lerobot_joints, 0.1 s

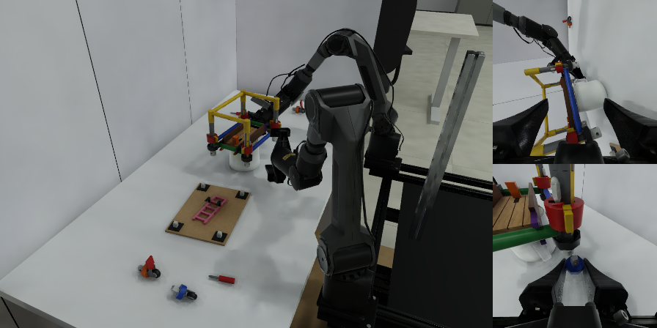R joints -3 119 -57 -84 -53 35, 421 -167 38, 45 77 -46, 87 -49 2, 28. L joints -53 102 -29 -6 -57 101, 273 -16 102, 66 -72 -22, -6 24 -97, 98. Camera -31 842 643, 34 -77 -55, -91 -41 0
{"right_j1.pos": -3.0, "right_j2.pos": 119.5, "right_j3.pos": -57.0, "right_j4.pos": -84.3, "right_j5.pos": -53.3, "right_j6.pos": 34.6, "right_grip.pos": 28, "left_j1.pos": -52.5, "left_j2.pos": 102.2, "left_j3.pos": -29.3, "left_j4.pos": -6.2, "left_j5.pos": -57.0, "left_j6.pos": 101.0, "left_grip.pos": 99}

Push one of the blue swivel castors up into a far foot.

{"right_j1.pos": -1.6, "right_j2.pos": 120.3, "right_j3.pos": -56.7, "right_j4.pos": -82.6, "right_j5.pos": -53.4, "right_j6.pos": 34.6, "right_grip.pos": 17, "left_j1.pos": -52.5, "left_j2.pos": 102.2, "left_j3.pos": -29.3, "left_j4.pos": -6.2, "left_j5.pos": -57.0, "left_j6.pos": 101.0, "left_grip.pos": 100}
